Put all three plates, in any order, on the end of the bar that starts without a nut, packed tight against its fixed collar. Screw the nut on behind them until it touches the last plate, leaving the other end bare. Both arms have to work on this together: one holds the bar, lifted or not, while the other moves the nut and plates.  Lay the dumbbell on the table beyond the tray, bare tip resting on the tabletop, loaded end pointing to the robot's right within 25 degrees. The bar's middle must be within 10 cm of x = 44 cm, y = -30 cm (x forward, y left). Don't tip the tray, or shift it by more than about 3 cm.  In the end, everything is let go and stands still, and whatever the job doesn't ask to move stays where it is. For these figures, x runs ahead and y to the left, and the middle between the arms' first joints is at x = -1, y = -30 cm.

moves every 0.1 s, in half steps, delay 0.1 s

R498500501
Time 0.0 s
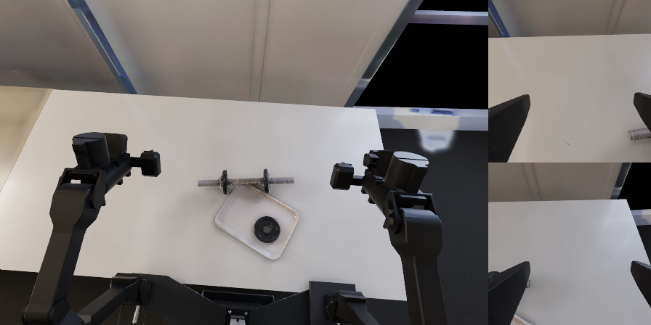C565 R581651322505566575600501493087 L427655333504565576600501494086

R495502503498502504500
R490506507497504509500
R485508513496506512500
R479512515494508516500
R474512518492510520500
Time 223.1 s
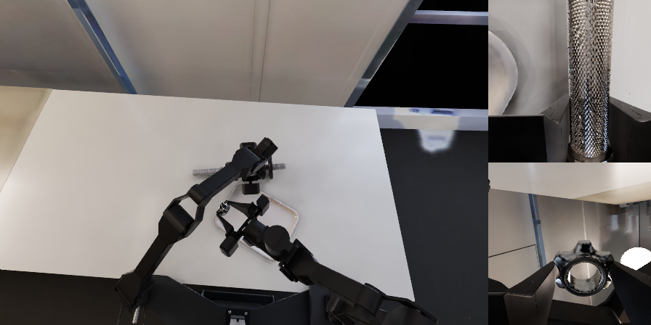C565 R487675298421514560439490421042 L509723348502594533493467594018

L497446509509498484490
L500444510509500484490
L501440512510500483490
L501432512512498482490
L501424512514498481490
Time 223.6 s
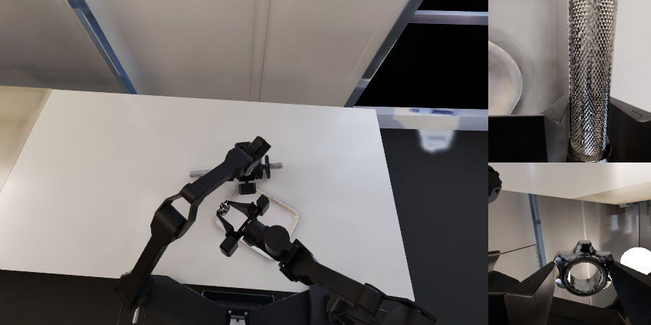C565 R487675298421514560439490421042 L506722347508595532490469595018

L504418512515498480490
L504414512514498478490
L502416513514498478490
L502418513515500480490
L502430510512500482490
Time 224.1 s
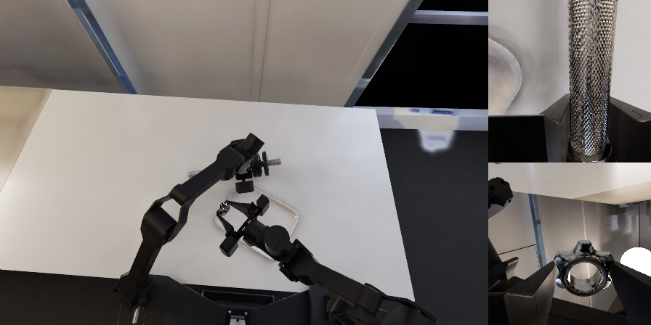C565 R487675298421514560439490421042 L505716347516593534485468594018

L501438509510498483490
L498442508510498483490
L498442508510500483490
L500440510511500480490
L504436512510500486490
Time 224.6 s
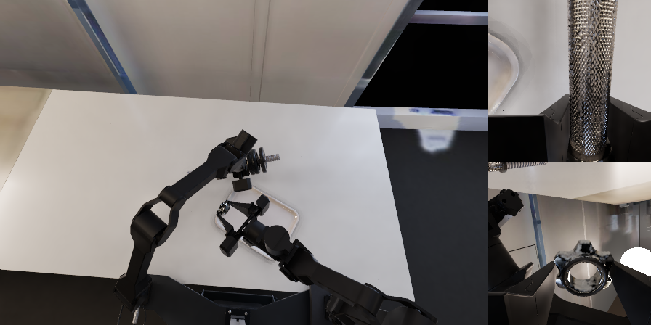C565 R487675298421514560439490421042 L504711348524590536481468593018

L505438511509498492490
L507436510510498493490
L508436509510500493490
L508444509509500492490
L507450510510500490490
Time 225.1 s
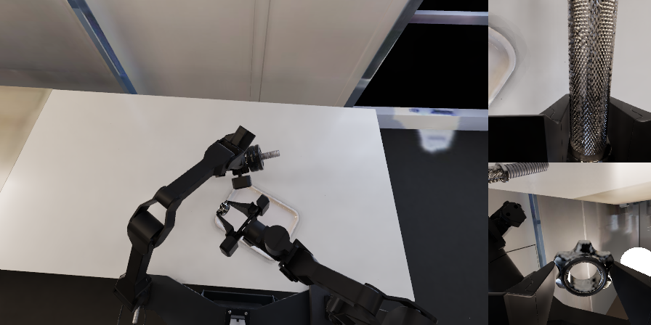C565 R487675298421514560439490421042 L504706348525590536480468593018

L506456508510500493490
L506460508510500493490
L506458508510500493490
L504456509509500492490
L507456510509500492490
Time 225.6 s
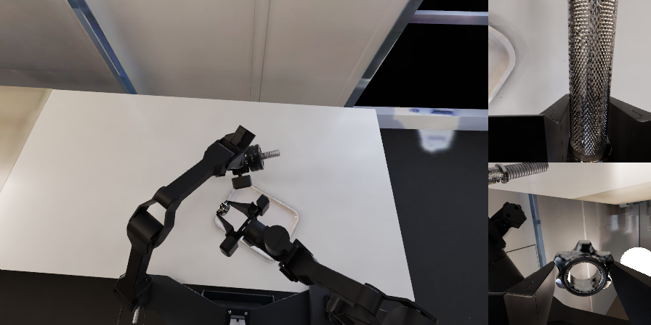C565 R487675298421514560439490421042 L504706348526590536480468593018

L507456510510500493490
L508456509510500493490
L506456508510498493490
L506456508510500493490
L506458508510500493490
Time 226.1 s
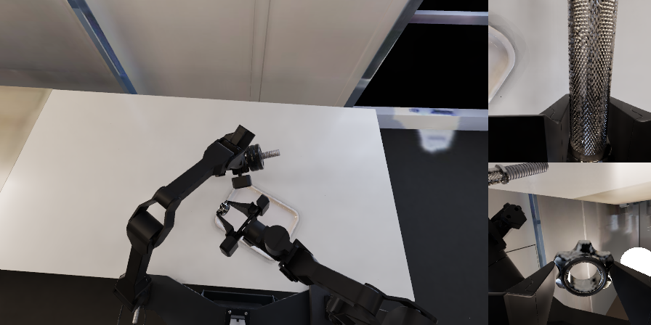C565 R487675298421514560439490421042 L504706348526590536480468593018

L507458510509500492490
L507458510509500492490
L488458504506502498490
L440464491501508512490
L383470469494518526490
L345474445485526535490
L343476431481528533490
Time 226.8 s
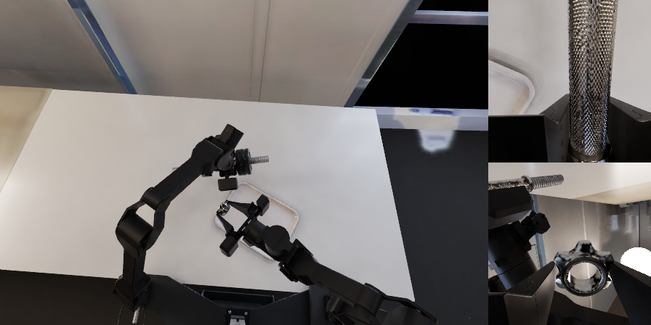C565 R487675298421514560439490421042 L488705343517595527492474596018

L372474431481526525490
L421474450490518514490
L473474482499508503490
L501476502507502495490
L507476510508500494490
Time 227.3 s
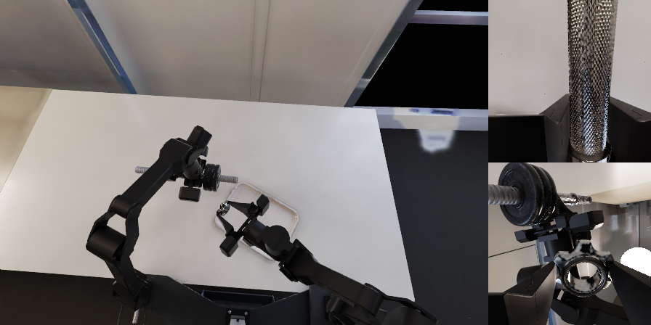C565 R487675298421514560439490421042 L465702330505599511511488599018

L505478507507500495490
L503476508507500495490
L503476508508500497490
L503476508508498497490
L505476507508500497490
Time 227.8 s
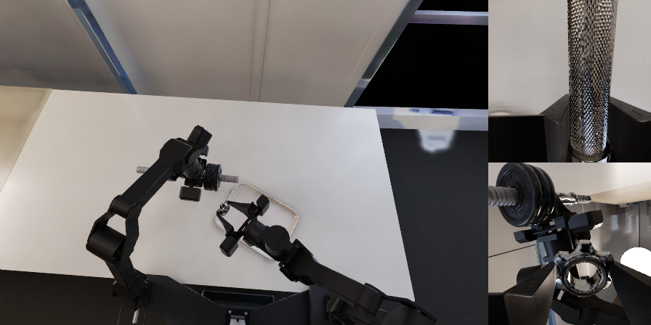C565 R487675298421514560439490421042 L465702330506599511511488599018

L505476507507500495490
L502476506507504495490
L494474499503512498490
L483470490499524498490
L475466481496534501490
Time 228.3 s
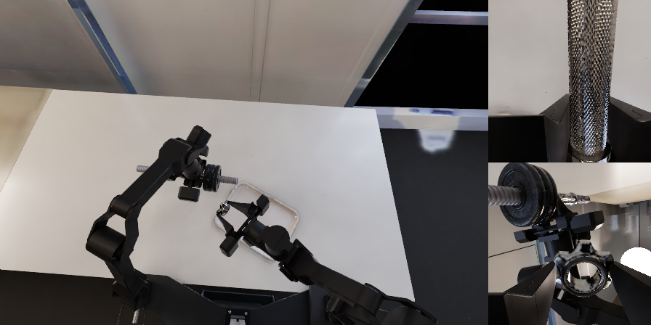C565 R487675298421514560439490421042 L464702329506599509516490598018

L471462476494540499490
L472462473495544496490
L473462472494542495490
L478462472494540492490
L482466478497530492490
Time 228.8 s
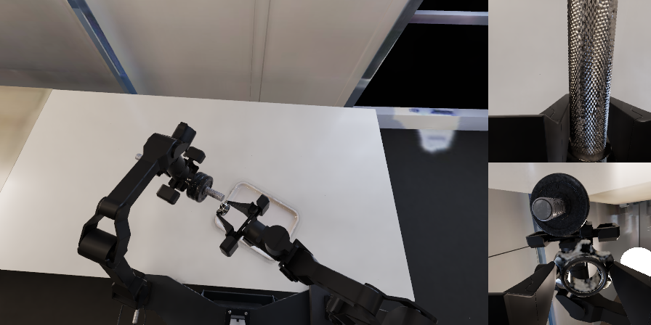C565 R487675298421514560439490421042 L457697322509599495549500587018

L490472490501518494490
L499478498504508495490
L504480502507502495490
L502482503505500497490
L502484503506500498490
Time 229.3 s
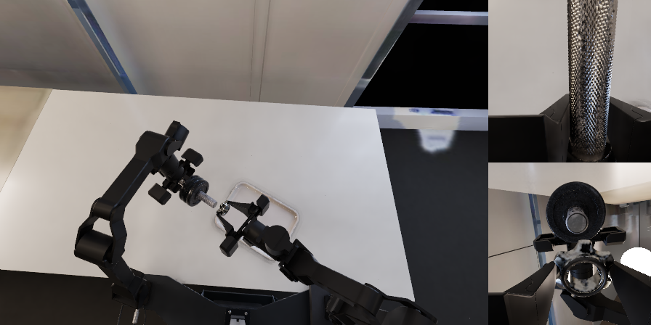C565 R487675298421514560439490421042 L455695320511599491558500581018

L502482503506500498490
L502482503505500497490
L502482503507500495490
L503484505507500495490
L502484503505500497490
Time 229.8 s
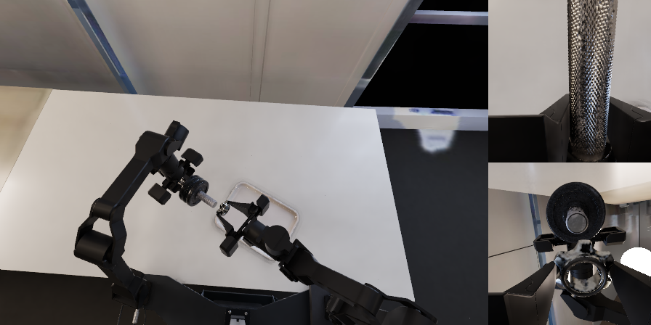C565 R487675298421514560439490421042 L454695320511599491558500581018

L502482503506500498490
L503482505506500498490
L503482505505500497490
L502482503505500497490
L505484504507500495490
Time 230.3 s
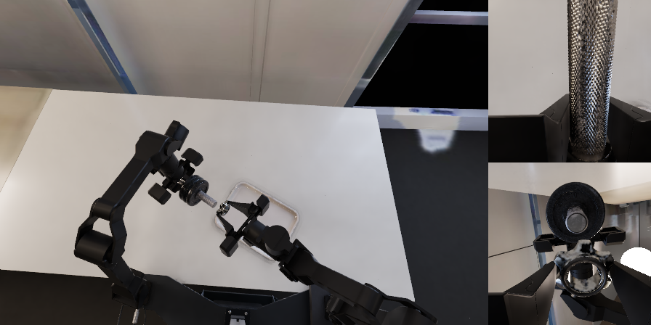C565 R487675298421514560439490421042 L454695320511599492558500581018

L502484503506500498490
L502484503506500498490
L503482505505500497490
L503482505505500497490
L502480503507500495490
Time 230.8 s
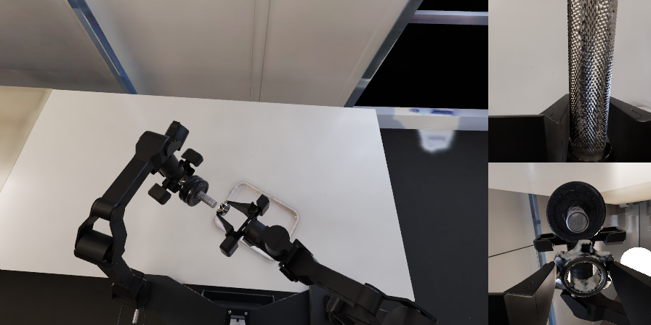C565 R487675298421514560439490421042 L454695320511599491558500581018

L502482503508500497490
L502484503506500498490
L502484503
L503482505505500497490
L503484505505500497490
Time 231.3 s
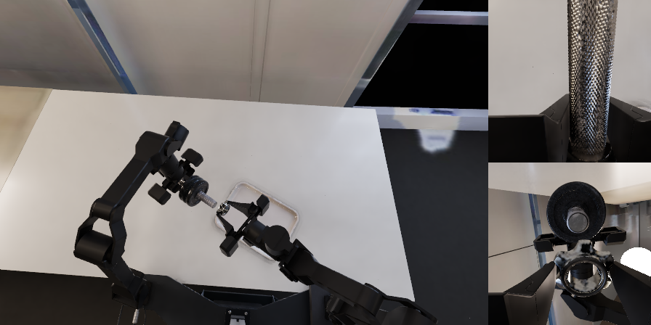C565 R487675298421514560439490421042 L454695320511599492558500581018

L503482505507498495490
L504482502505500497490
L502484503
L502482503506500498490
L502482503508500497490
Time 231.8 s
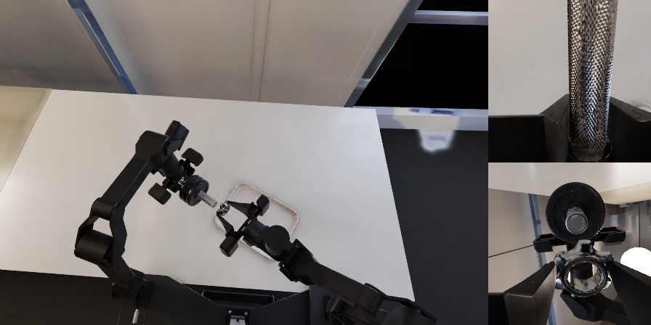C565 R487675298421514560439490421042 L455695320512599492558500581018

L502484503505500497490
L502484503
L503482505506500498490
L503482505508500497490
L502482503507498495490
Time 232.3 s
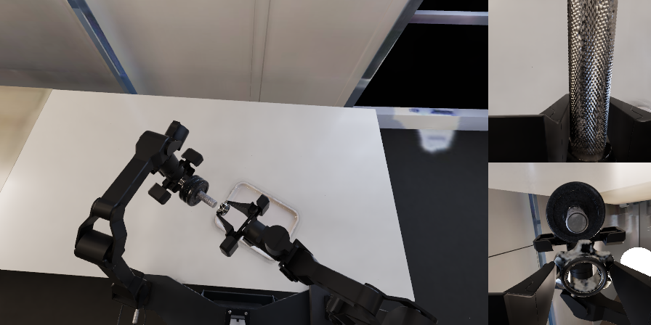C565 R487675298421514560439490421042 L454695320511599491558500581018

R498504501 L502482503505498497490
R498506504 L504482502505500497490
R497510502 L502482503506500498490
R497508502 L502484503506500498490
R497510502 L502482503505500497490
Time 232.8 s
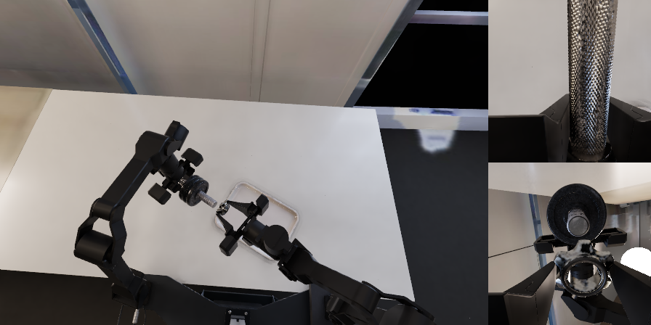C565 R487676298421514560439490422042 L454695320511599492558500581018

R497508502499498498490 L502482503505500497490
R497508502 L502482503505500497490
R497508502 L505484504507500495490
R497510502 L505484504507500495490
R497510502502500499490 L502484503506500498490
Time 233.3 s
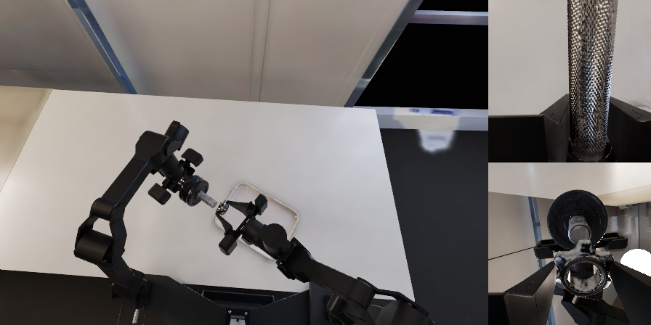C565 R486678299421514559439490421042 L454695320511599491558500581018

R497510502 L502482503506500498490
R497510502 L503482505506500498490
R496510501 L503482505505500497490
R498510501 L502482503505500497490
R498510501501498497490 L502484503505500497490
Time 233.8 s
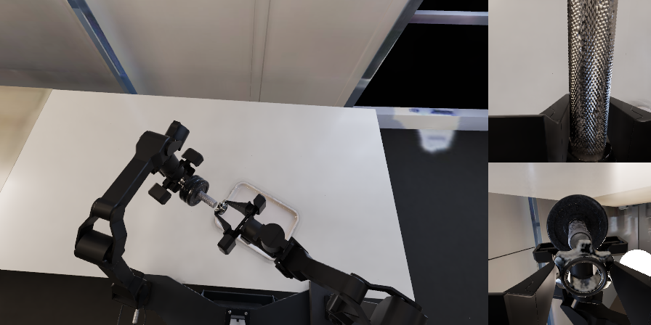C565 R485680299421514559439490421042 L455695320511599492558500581018

R497510502 L502484503505500497490
R497508502 L502482503506500498490
R497508502 L502482503506500498490
R497510502 L502484503505500497490
R497510502 L505484504507500495490
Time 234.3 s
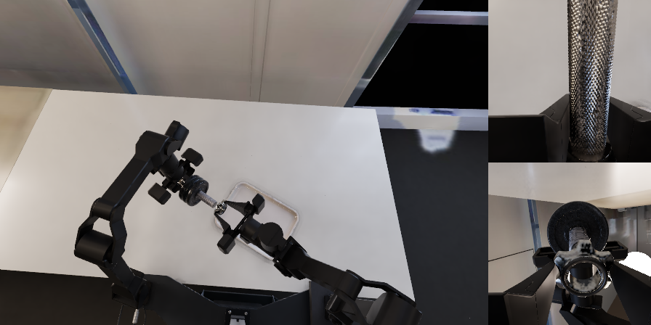C565 R485682300420515559440491420042 L454695320511599492558500581018

R497508502 L503482505507498495490
R497508502502498499490 L504482502505500497490
R497508502 L503482505506500498490
R496506501 L503482505506500498490
R497504502 L502482506507500495490
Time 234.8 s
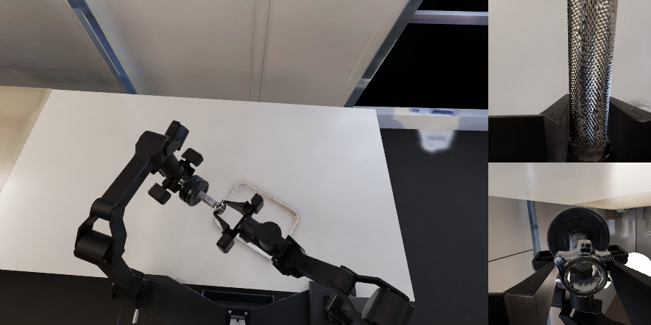C565 R484684301420515558441492420042 L454695320511599492558500581018

R493500505 L502484503505500497490
R493502505 L502482503506500498490
R493502505 L504482502506500498490
R493504505 L502484503505500497490
R495502503 L502484503505500497490
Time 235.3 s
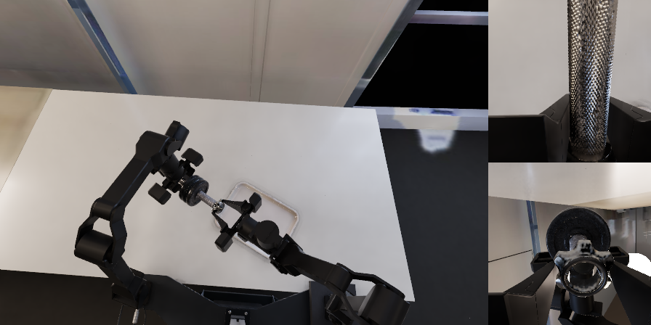C565 R482685302420515558441492420042 L454695320511599492559500581018

R495502503 L502482503507500495490
R493502505 L504482502507500495490
R493500505 L502484503506500498490
R493500505 L503482505
R492502503 L503482505505500497490
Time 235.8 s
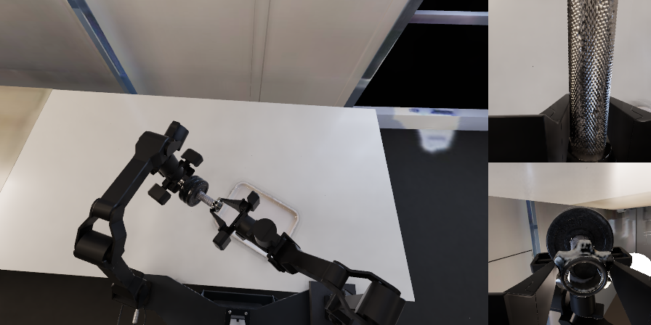C565 R481685303420515558441492420042 L454695320511599491558500581018

R494502502 L503482505505500497490
R495502503 L502484503505500497490
R493502505 L502482503507500495490
R493502505 L502482503508500497490
R500500500 L504482502506500498490
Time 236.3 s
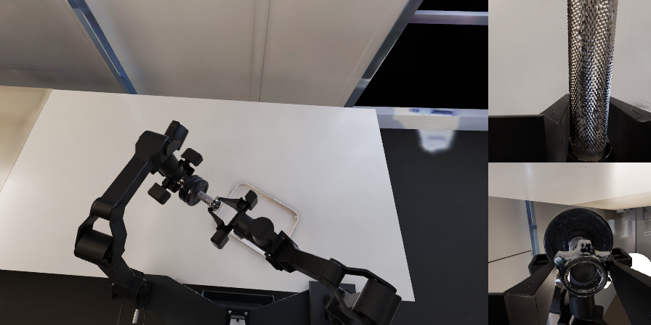C565 R479685303420515558441492420042 L454695320511599492558500581018

R500500500 L505482504505500497490
L505482504505500497490
L504482502505500497490
L505484504505500497490
L506484501505500497490
R500500500464506525490 L504484502505500497490
R499502498431512551490 L504484502505500497490
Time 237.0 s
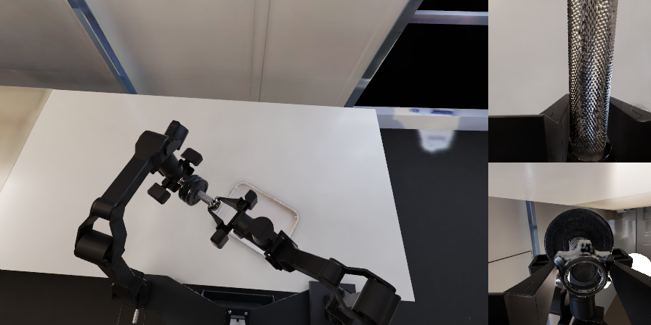C565 R479685304420515558440489420042 L454695320511599492558500581018

R497502499411514564490 L507482503507500495490
R497500499410514563490 L506482501505500497490
R499500498410514563490 L506482501505500497490
R498502497411514562490 L505482504507500495490
R498502497412514563490 L505482504507500495490
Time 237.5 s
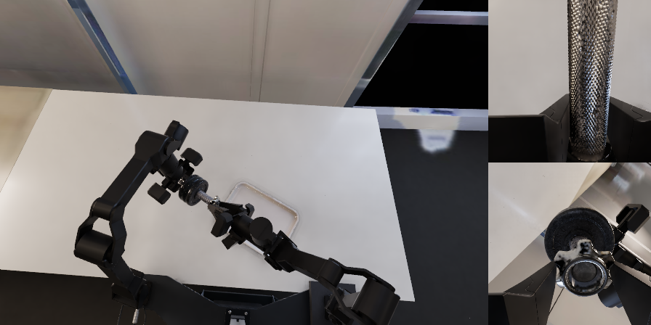C565 R479685304421516559458415467042 L454695320511599492558500582018

R497500499411514564490 L504482502505500497490
R497498499410514563490 L506484501
R497498499411514562490 L505482504505500497490
R499498498411516564490 L504482502505502497490
R499498498412516563490 L506484501505502497490
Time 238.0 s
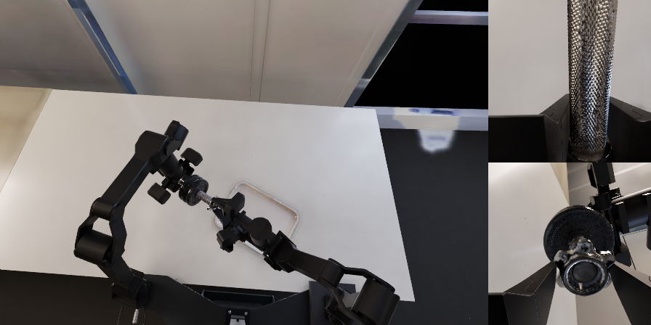C565 R479685304421517559511410541042 L454695320511599492558500582018

R500498500411514562490 L505484504507500495490
R498498501411514562490 L505482504507500495490
R501498502410514563490 L506482501505500497490
R500496500411514564490 L504482502505500497490
R500498500411514564490 L505482504505500497490
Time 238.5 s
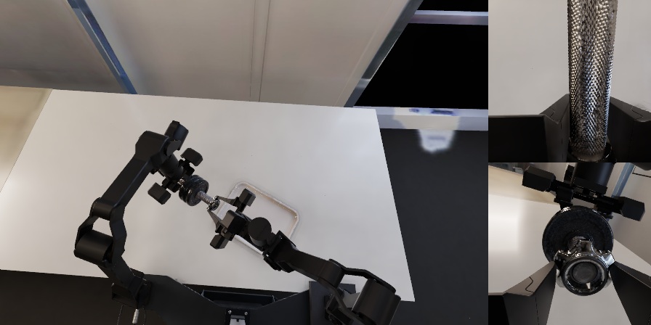C565 R479685304421519558555481581042 L454695320511599492558500581018

R498498501411514562490 L505482504505500497490
R499500503410514563490 L505482504507500495490
R498498501410514563490 L504482502507500495490
R501500502410514563490 L504482502505500497490
R501500502412516563490 L504484502
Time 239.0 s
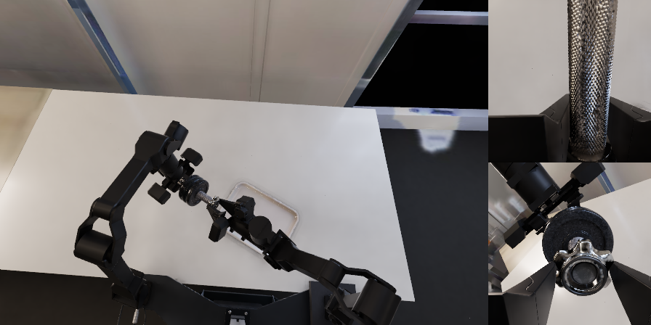C565 R479685304420518557552568551042 L454695320511599492558500581018

R501500502412516563490 L505482504505500497490
R501502502410514563490 L505482504505500497490
R501502502410514563490 L505482504508500497490
R501502502410514563490 L504482502508500497490
R501504502410514563490 L504484502505500497490
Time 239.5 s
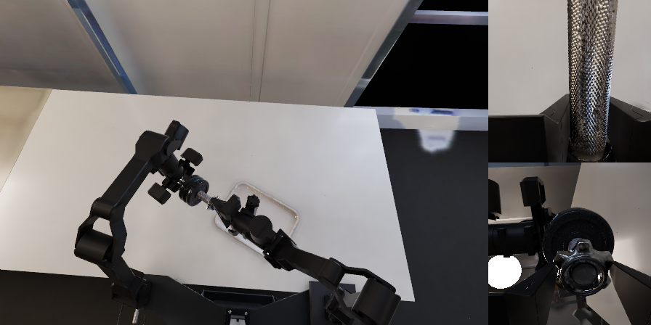C565 R479685305419517557505597478042 L454695320511599492558500581018

R498502501411514564490 L504482502
R500502500411514564490 L505482504505500497490
R500502500411514562490 L505482504507500495490
R503502498446508538490 L504482502505500497490
R507500495482504513490 L504482502505500497490
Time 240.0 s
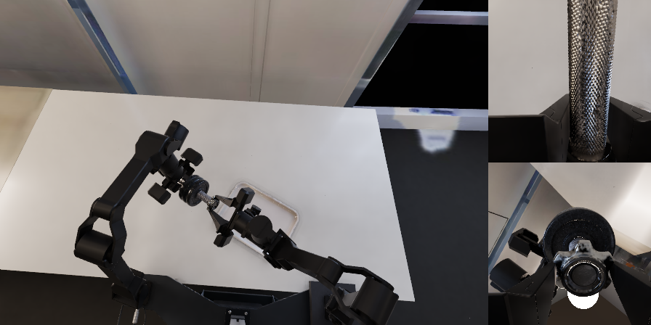C565 R479685304419515557455547424042 L454695320511599492558500581018

R508500494 L505482504507500495490
R507500495 L502484503505500497490
R503502498 L502484503506500498490
L501482504506500498490
L499482506506500498490
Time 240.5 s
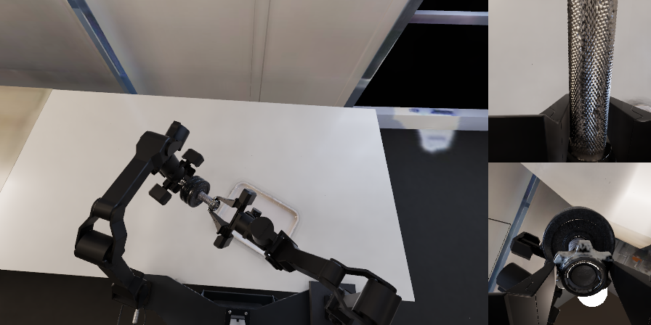C565 R479685303419515557454544423042 L455695319512599491558500581018

L501482504506500498490
L502482506508500497490
L502482506507500495490
L499484506505498497490
L501482504506498498490
L501482504506500498490
L501482504506500498490
L499482506508500497490
L499482506506500498490
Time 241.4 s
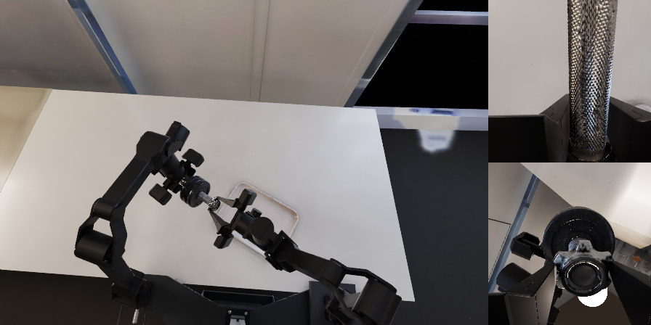C565 R479685303419515557454544423042 L455695319512599491558500581018

R497500502 L501482504506500498490
R495500503 L500482507506498498490
R495502503482502513490 L499484506506498498490
R497502502464506525490 L502482503507500495490
R497500499454506532490 L502482503507500495490
R500498500455508534490 L502482503506500498490
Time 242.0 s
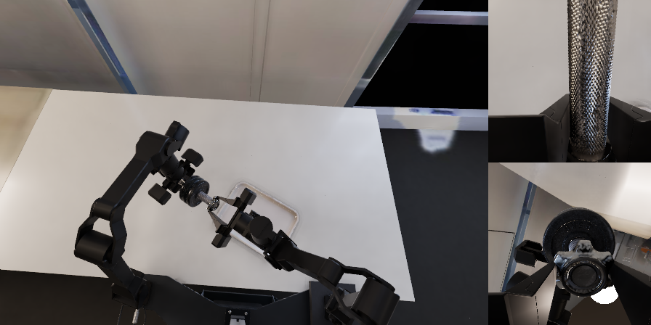C565 R479685304419515557447526419042 L454695320511599491558500581018

R498498501473504521528 L502482503
R498500501492502506528 L503482505505500497490
R498498501502500499527 L503484505505500497490
R500500500500500500508 L502482503505500497490
L502482503507500495490
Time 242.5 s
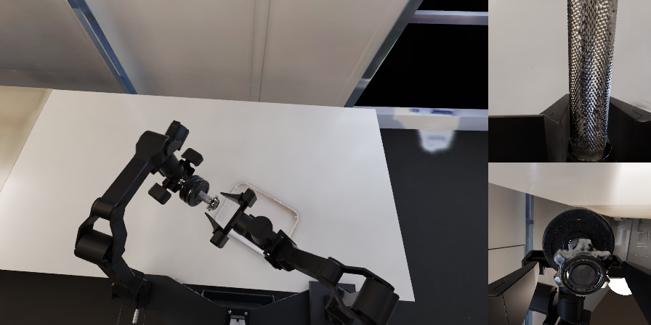C565 R479685304420515558443507418071 L454695320511599492558500581018

L503482505507500495490
L502482503506500498490
L502482503506500498490
R499500498 L503482505505500497490
R499498498 L505482504505500497490
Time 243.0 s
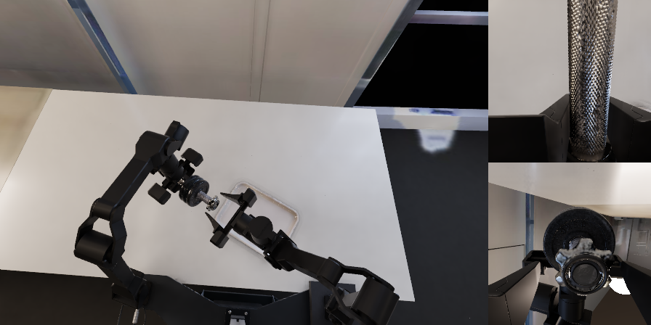C565 R479685304420515558443507418069 L454695320511599492558500581018

R499498498538494474500 L503482505507500495490
R500496500574488449500 L502484503507500495490
R500498500592484433500 L502484503505500497490
R497498499592484436500 L504482502505500497490
R497498499592486436500 L505480504508500497490
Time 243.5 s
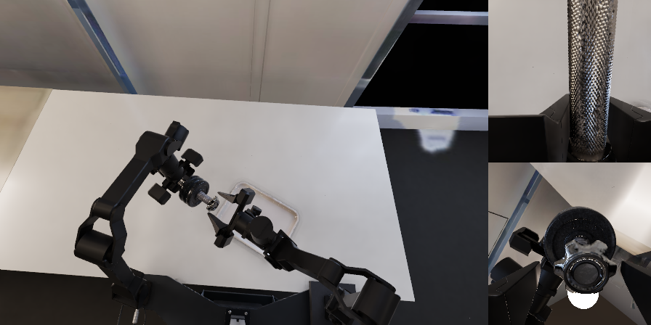C565 R479685304419516557467567434069 L454695320511599491558500581018

R499498498592486436500 L502482503506498498490
R499500498591486434500 L502482503505498497490
R499500498591484434500 L502482503505500497490
R499500498592484436500 L503482505505500497490
R498498497592484436500 L505482504505500497490
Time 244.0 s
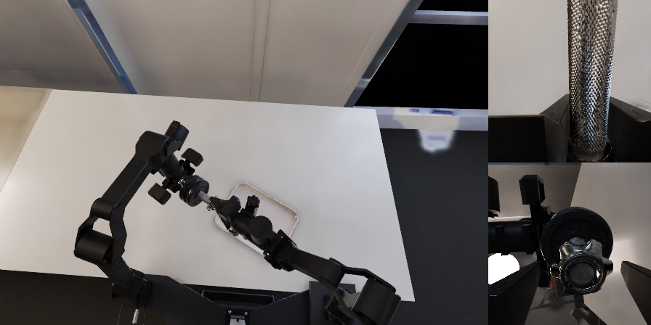C565 R479686304419517556518598495069 L454695320511599492558500581018

R499500498592486436500 L505482504508500497490
R499502498589486436500 L502482503508500497490
R499500498591486434500 L502484503505500497490
R499502498591486434500 L502482503505500497490
R499500498592484436500 L503482505507500495490
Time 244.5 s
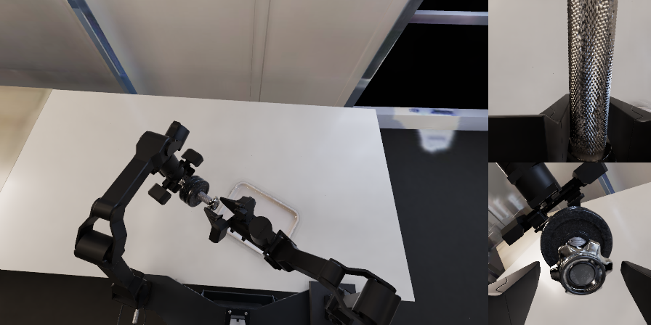C565 R479685304420519557558549565069 L454695320511599492558501581018

R499500498592484436500 L505482504507500495490
R499502498556490461460 L502482503505500497490
R499502498518498487460 L502482503505500497490
R499502498497500499460 L502482503506500498490
R500500500500500500460 L502482503506500498490
